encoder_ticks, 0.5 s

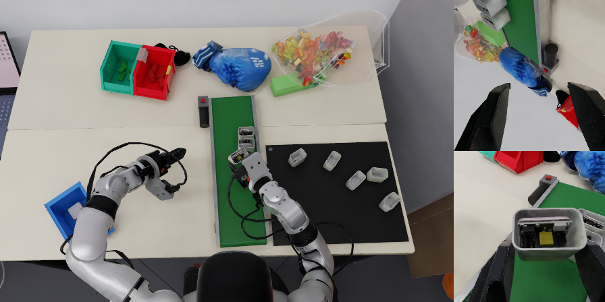R joints -40 -23 16 -14 37 54 -5, 378 -16 119, 78 52 -35, 56 -83 2, 46. L joints -102 75 -106 16 33 -31 6, 384 148 145, 61 -55 -57, 6 75 -65, 50. Camera 30 8 1008, 39 1 -92, 0 -100 -1
1591,1787,2234,1886,2471,2665,1987,46,889,2906,840,2232,2418,1693,2111,50

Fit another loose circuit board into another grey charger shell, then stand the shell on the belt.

1469,2083,2051,2035,2456,2902,1531,31,978,2918,926,2011,1887,2263,1834,50
